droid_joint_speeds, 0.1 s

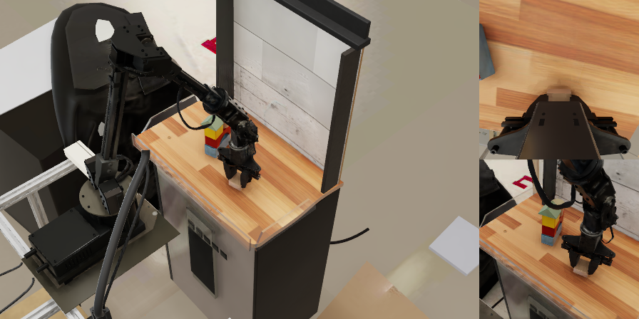R joints -12 16 38 3 36 -27, 255 -68 28, 1 0 -100, 20 -98 0, 29. Camera -314 -683 980, 46 50 -73, 73 -68 0

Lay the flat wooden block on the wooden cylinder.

[0.20, -0.68, -0.34, -0.04, 1.09, 0.15, 0.67]
